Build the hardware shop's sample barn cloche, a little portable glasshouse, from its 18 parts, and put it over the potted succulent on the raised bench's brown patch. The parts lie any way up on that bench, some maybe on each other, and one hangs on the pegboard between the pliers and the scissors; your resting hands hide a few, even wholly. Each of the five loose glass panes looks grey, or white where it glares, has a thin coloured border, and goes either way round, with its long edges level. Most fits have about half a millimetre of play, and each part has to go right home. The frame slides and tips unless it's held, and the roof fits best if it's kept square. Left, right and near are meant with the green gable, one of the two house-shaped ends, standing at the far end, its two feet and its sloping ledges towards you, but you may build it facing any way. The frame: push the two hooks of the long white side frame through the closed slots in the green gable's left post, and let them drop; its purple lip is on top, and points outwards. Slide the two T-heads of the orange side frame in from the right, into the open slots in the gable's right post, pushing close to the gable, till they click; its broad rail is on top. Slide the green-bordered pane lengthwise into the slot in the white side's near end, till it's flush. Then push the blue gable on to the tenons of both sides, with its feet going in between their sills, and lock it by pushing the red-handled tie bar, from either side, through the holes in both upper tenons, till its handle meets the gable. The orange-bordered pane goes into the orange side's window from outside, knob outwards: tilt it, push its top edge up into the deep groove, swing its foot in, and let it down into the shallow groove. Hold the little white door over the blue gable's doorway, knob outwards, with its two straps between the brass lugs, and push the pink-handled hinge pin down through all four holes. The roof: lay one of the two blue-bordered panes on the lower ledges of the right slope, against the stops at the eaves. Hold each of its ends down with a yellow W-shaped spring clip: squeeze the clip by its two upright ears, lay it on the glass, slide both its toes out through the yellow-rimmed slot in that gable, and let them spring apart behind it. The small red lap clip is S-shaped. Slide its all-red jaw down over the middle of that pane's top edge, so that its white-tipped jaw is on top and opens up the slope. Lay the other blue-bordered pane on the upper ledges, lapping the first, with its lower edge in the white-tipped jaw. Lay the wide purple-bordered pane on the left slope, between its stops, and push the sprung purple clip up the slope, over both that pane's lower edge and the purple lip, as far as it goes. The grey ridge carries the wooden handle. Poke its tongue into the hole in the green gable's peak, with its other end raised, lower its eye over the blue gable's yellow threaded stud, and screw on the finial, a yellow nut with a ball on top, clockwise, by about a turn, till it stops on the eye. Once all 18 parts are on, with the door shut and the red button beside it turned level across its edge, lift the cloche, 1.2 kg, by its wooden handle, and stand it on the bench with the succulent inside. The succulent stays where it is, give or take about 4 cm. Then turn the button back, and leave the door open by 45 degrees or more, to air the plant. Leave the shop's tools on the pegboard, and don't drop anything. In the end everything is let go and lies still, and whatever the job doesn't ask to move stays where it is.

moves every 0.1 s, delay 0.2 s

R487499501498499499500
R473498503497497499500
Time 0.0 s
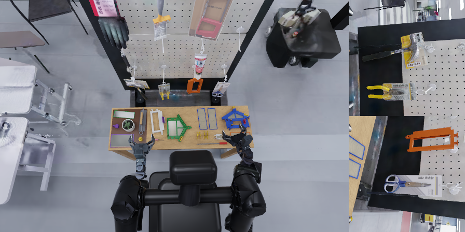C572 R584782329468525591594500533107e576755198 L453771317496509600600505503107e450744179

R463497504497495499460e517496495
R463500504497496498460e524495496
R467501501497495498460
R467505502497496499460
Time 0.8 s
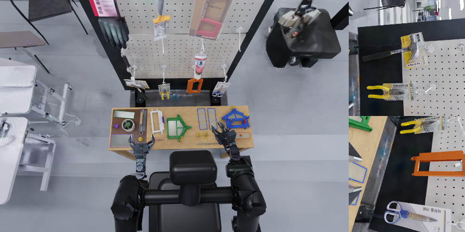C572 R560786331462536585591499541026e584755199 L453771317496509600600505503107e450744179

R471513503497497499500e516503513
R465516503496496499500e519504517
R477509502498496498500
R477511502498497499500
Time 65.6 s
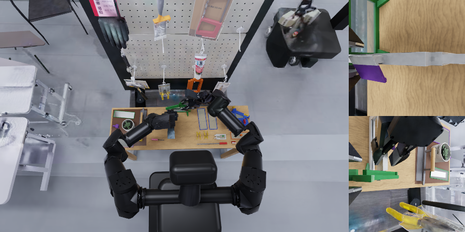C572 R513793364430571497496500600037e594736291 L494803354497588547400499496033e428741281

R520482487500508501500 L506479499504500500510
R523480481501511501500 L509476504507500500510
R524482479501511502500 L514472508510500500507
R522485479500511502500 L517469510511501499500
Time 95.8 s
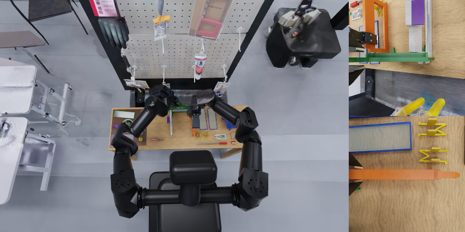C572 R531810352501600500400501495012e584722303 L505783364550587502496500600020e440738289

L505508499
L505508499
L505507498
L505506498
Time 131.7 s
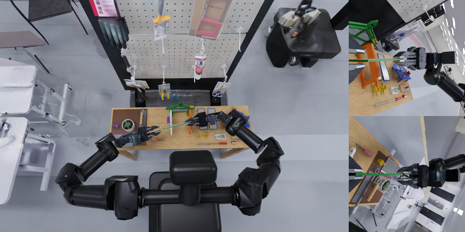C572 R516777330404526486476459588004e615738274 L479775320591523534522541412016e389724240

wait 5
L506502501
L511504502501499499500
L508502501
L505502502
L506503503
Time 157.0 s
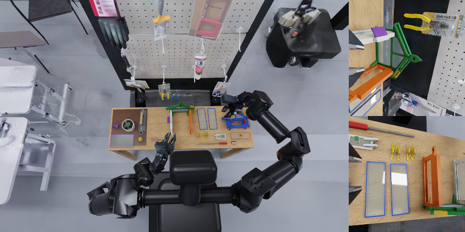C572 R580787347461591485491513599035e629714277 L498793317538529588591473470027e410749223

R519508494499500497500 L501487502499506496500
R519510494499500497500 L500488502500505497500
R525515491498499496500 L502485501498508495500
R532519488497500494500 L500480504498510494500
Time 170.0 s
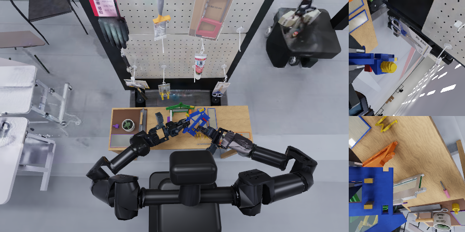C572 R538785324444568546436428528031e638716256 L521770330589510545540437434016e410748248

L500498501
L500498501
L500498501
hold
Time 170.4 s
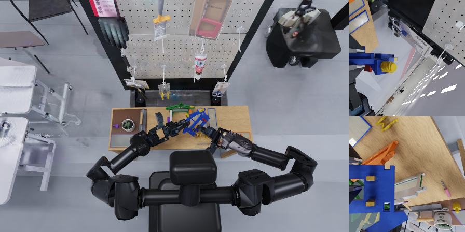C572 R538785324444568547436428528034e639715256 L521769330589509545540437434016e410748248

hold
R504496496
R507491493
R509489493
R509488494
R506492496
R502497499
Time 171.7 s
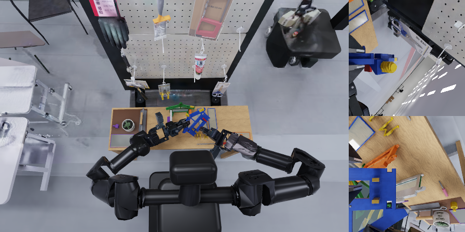C572 R542781321444568547436428528034e641710253 L521767330589509545540436434016e409747248

R504494497499500500500 L494467490502502501490
R505493497 L494467491502502501490
R504494501499501500500 L493468486504504503490
R500494502498501501500 L488472484507506505490
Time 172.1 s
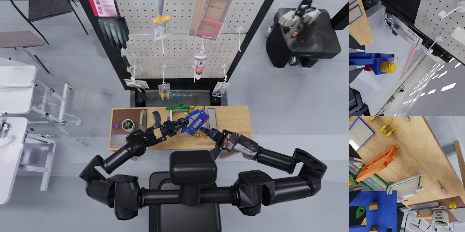C572 R543779320444569546436429530034e642708252 L518752326590509543539439431017e402740248

R499496503 L490480488506505504490
R499496507496502501500 L489486486508506506490
R497496510493504502500 L485487480510509508490e482475495
R494492518491505504494 L483488479512510509490
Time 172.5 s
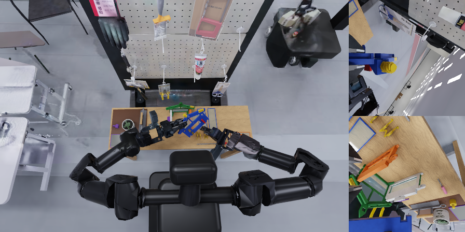C572 R543778321444571543438430536034e641709254 L514743319593512535536450421017e395731247

R493492523488507505494 L484493479512510510490
R492492527487508505500 L485498479511511510490
R491494527486508505500 L485497480511511510490
R491496528486508505500 L485502480510510511490
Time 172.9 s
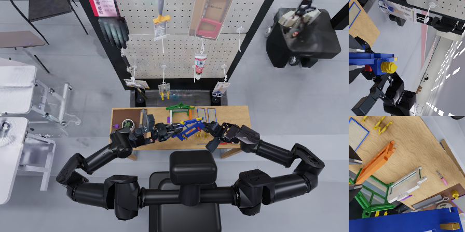C572 R540776327444575535446435553029e638712259 L508740311595519524529467410017e389721245

R491498528486509506500 L486505480510510511490
R491500527486509506500 L488510481510510512490
R492502526486508505500 L489513482509510512490
R492503527486508505500 L491516484507510511490
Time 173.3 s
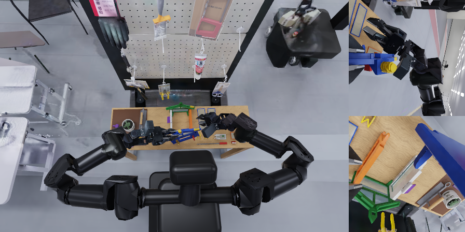C572 R536776337442578524458446573029e632719268 L503742302594532513519485403017e385711243

R492504527485509505500e478519520 L492520488507508511490
R491506527485509505500e476519519 L496527496505506508490
R490507526485509506500 L500533502503504506490
R493508522487507505500 L503535509501501503490
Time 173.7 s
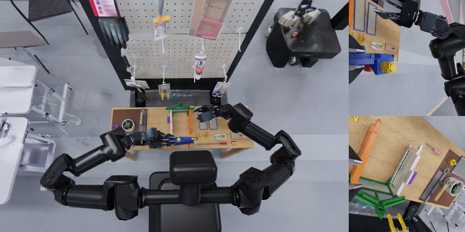C572 R532779347439578513471463588029e623725276 L501750297589545505507497400016e385711244

R495507519490506504500 L504535511500501502490
R495508518491506504500 L504536512
R496504511494504502500 L502523508
R497505511494504502500 L502522508
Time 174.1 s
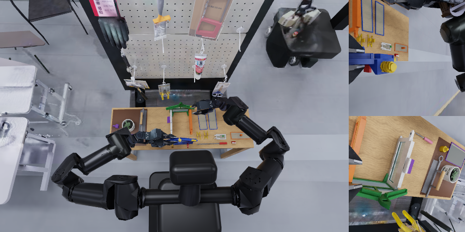C572 R528783354435576505481478596029e615730282 L502763301588548503504499400016e389721246

R495508514492504503500 L504530511500500501490
R494511516490505503500 L504537512e517527501
R496506511494504502500 L502524508e511518500
R498504509496503502500 L502524508499500501490
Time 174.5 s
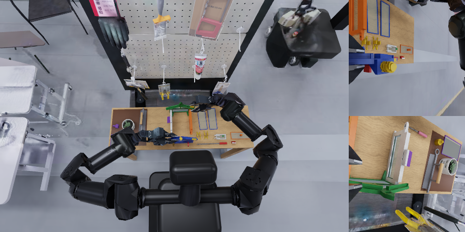C572 R526786359433574500488489599029e609732285 L504774306587548503504500400016e393729247

R497505510495503502500 L504530511501501502490
R496506510494503502500 L504533511
R498503507496502501500 L502522507
R498503505498502501500 L501518507
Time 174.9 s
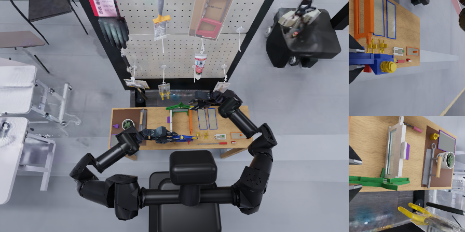C572 R525789362431572497492496600029e604733288 L506784309587549502503500400016e398735249

R496503505498501501500 L501517508
R496504504498501501500 L501517506500500502490
R497502503 L500513504
R497504501 L500510505
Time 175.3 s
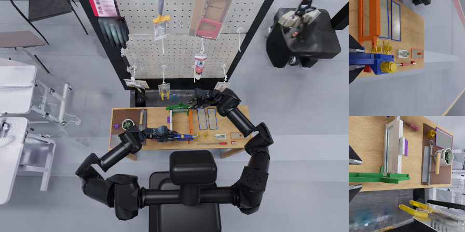C572 R524790364430571497494499600029e601733290 L507791312586550502503500400016e402739250

R495504501499500500500 L499509505
R495505500 L499508505
R495505500 L499507505
R496505501 L499507505
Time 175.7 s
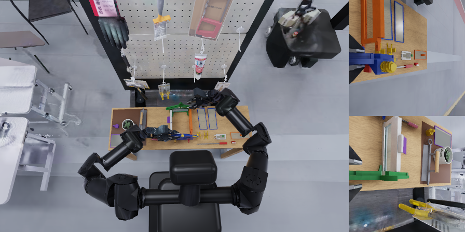C572 R522791364430571496495500600029e599734291 L507793314586551502503500400016e404741251

R496505500 L499508505
R498503500 L499506503
R499502500 L499503501
hold
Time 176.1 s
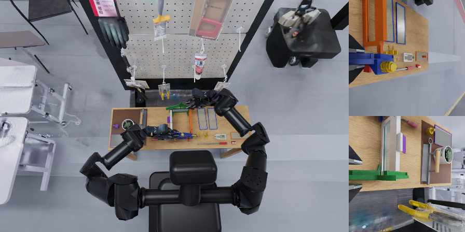C572 R521793364430571496495500600029e597734291 L507795316586551502503500400016e405742252

L499502500
hold
hold
hold
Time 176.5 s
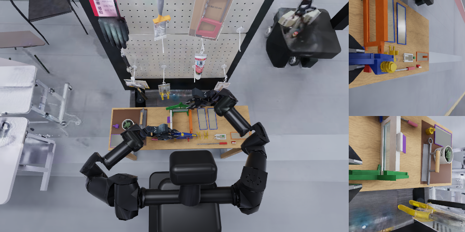C572 R521793364430571496495500600029e597734291 L506796316586551502503500400016e405742252

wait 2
R496504501
R493507501
R493507500
R495506500
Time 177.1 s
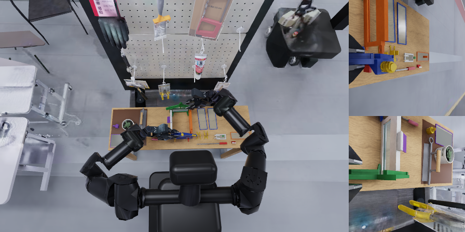C572 R519795364430571496494500600029e596734291 L506796316586551502503500400016e405742252

R495506499
R496505499
R496506499
R496506499
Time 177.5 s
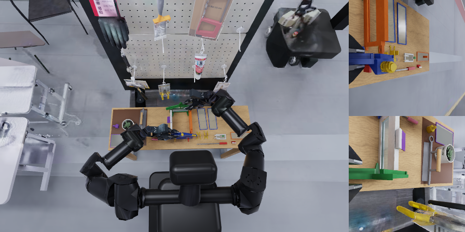C572 R517797364430571496494500600029e593735292 L506796316586551502503500400016e405742252

R495506499
R497504499
R499502499
R501501499499500500471
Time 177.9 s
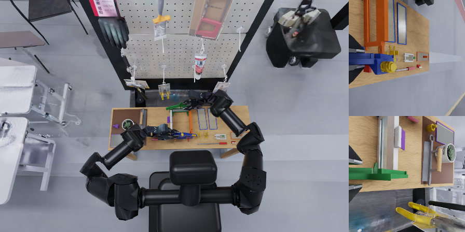C572 R515798364430571496494500600029e592736292 L506796316586551502503500400016e405742252

R501501499499500500471
R500500500500500500484
R500500500500501500485
R500500500500501500485
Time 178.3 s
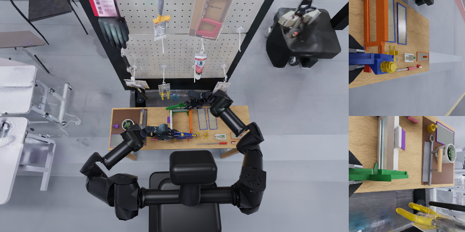C572 R516798364430571496494501600016e592736292 L506796316586551502503500400016e405742252

hold
hold
hold
hold
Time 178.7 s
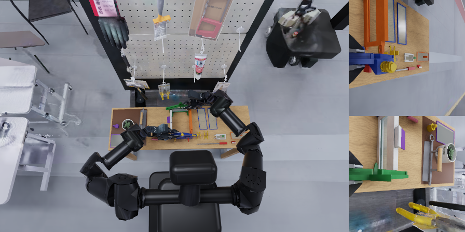C572 R516798364430571496495500600016e592736292 L506796316586551503503500400016e405742253

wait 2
L501502503499499500490
L501503506
R500501499 L501502508
L499501508
L499501509
R500502499 L499501510
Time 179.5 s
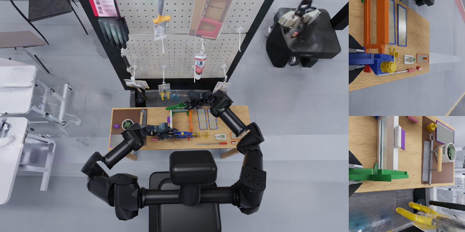C572 R516798364430571496495500600016e592736292 L507796319586551502503499400016e406743254

R500502499 L499501507
R500502498 L499501506500499500490
R500503498 L499501508
R500503498 L499501507
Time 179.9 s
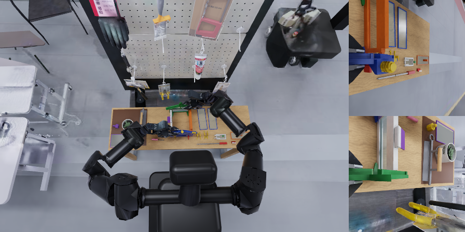C572 R516798364430571497495500600016e592736292 L507796321586550502503499400016e407743255

R500503498 L499501508
R501504497499499500490 L499500509
R501504497 L498501508
R501504498 L499501504
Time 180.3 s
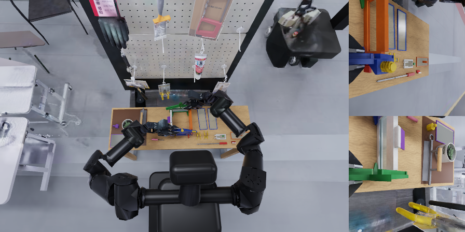C572 R516798364429571496495500600016e592736292 L506796323586550503504499400016e408743256

R501504498 L499501503
R501503498 L499500503
R501503498 L499501503
R501504498 L499501502
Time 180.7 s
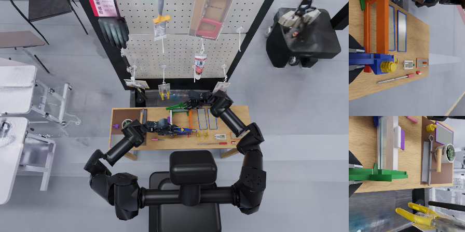C572 R516798364429570496495500600016e592736292 L506796324586550503504499400016e408743256

R501504498 L499501502
R501503498 L499501503
R501503498 L499500503
R501504498 L499500502
R501503498 L499501502
R501503498 L499501503
R501504498 L499501502
R501504498 L499501502
R501503498 L499500501
R501503498 L500500500
R501504498 L500500500500500500522
R501504498 L499500500500500500522
R501503498 L499501500500500500518
R501503498 L499501500500500500505
R501504498
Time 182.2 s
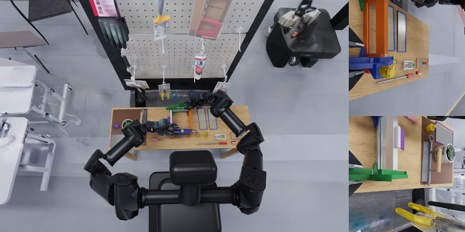C572 R516798364429570496495500600016e592736292 L507796324587550503504499400037e408743256

R501503498
R501503498
R501504498
R501504498
R501503498
R501503498
R501504498
R501503498
R501503498
R501504498
R501504498
R501503498
R501503498
R501503498
R501504498
R501504498 L492495500
R501503498 L483490500
R501503498 L484487500
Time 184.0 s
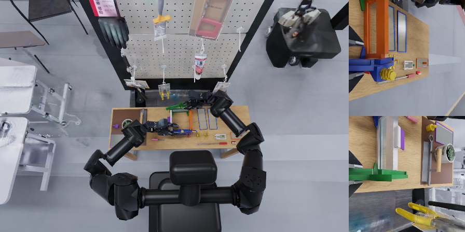C572 R516798364429570496495500600016e592736292 L505796323586550503504499400037e407742256

R501503498 L489486499
R501503498 L495484497501500500500
R501503498 L497483497
R501503498 L502475493502498501462
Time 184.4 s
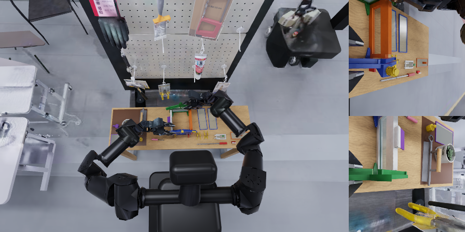C572 R516798364429570496495500600016e592736292 L499791323586551503504499400037e402738254

R501503498 L504470491504496502462
R501503498 L508471488507495502475
R501503498 L509479487507493503495
R501503498 L512485483509491504500
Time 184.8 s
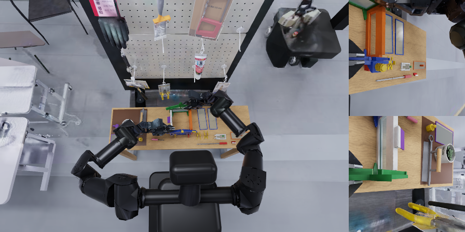C572 R516798364429570496495500600016e592736292 L499781321583554512511506401000e398734251

R501503498 L513487483511489505500
R500503498 L514492483511490505500
R501503498 L514496485511490505500
R501503498 L514501487509491504500
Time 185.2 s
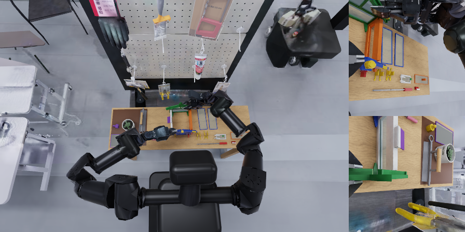C572 R516798364429571496495500600016e592736292 L503777317574557535527522406000e396733247

R501503498 L513502489507492503500
R501503498 L511507492507492503500
R501503498 L511510493507493503500
R501503498 L510520494505494503500
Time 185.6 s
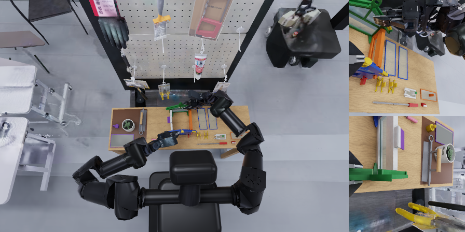C572 R516798364429571496495500600016e592736292 L507778315563557553538537415000e400739245

R501503498 L509526496504495502500e515518489
R501503498 L505534497502497502500e512514489
R501503498 L504536497
R501503498 L502536500501499500500
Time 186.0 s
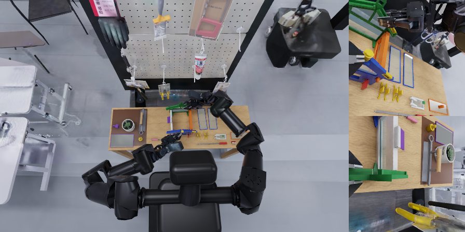C572 R516798364429571496495500600016e592736292 L509788314557555561542545421000e405745242

R501503498 L502522500
R500503498 L502519499500499501500
R500503498 L503518501
R501503498 L502521499
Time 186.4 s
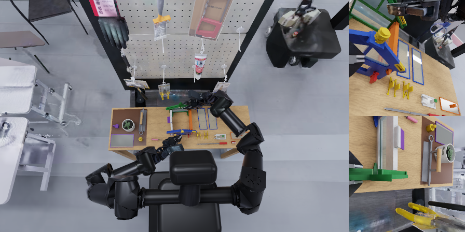C572 R516798364429571496495500600016e592736292 L509799314555555563543546422000e408747240

R501503498 L502512500
R501503498 L503508501
R501503498 L505507502501499499500
R501503498 L504507502
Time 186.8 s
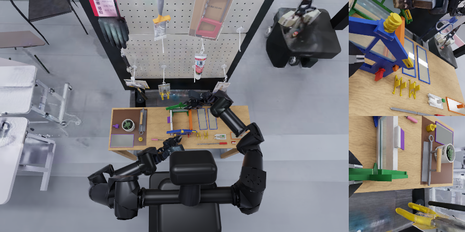C572 R516798364429571496495500600016e592736292 L510805315555555563543546422000e410749240

R501503498 L505505502
R501503498 L506503503
R501503498 L507502504
R501503498 L507503505
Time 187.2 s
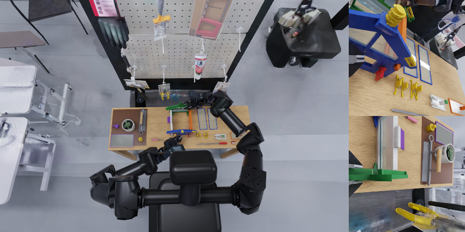C572 R516798364429571496495500600016e592736292 L511808316554555564544547423000e412751241

R501503498 L506503505
R501503498 L505501503
R501503498 L504499501
R501503498 L503499500
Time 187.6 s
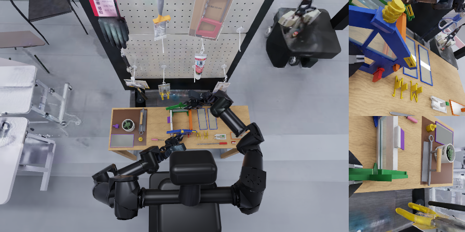C572 R516798364429571496495500600016e592736292 L512810318554555564544547423000e413752241

R501503498 L503499500
R501503498 L503498500
R501503498 L503498500
R501503498 L503498500
R500503498 L503498500
R501503498 L503498500
R501503498 L503498500
R501503498 L502498500
R501503498
R501503498
